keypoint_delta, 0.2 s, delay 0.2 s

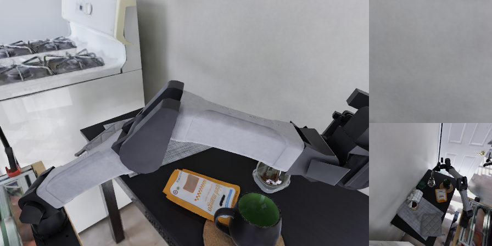R 331 306 419, 45 11 89, 85 26 -46, 1. Camera 510, 1 54 84, 100 -2 0

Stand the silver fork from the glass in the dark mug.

R473404509509499495503485499
